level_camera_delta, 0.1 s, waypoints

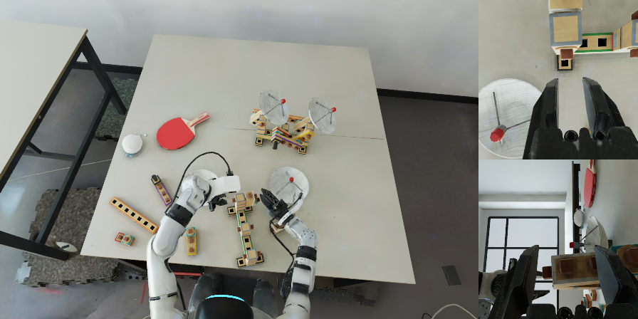R 95 920 353, -66 0 75, -1 100 -1, 51. L -38 887 320, 47 88 9, 20 0 -98, 23. Camera 1050, 1 88 47, 100 -1 0

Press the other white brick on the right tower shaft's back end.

R501502500499499499501 L498499500500498500501
